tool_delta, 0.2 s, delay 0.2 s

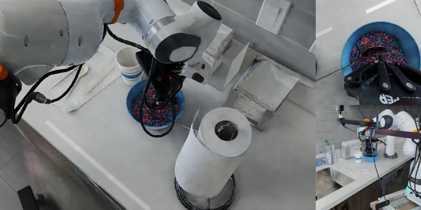R -3 778 476, -36 92 -16, -41 0 91, 0. Camera 825, 0 85 52, 100 -1 0

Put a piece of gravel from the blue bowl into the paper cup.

R493499499500501500499
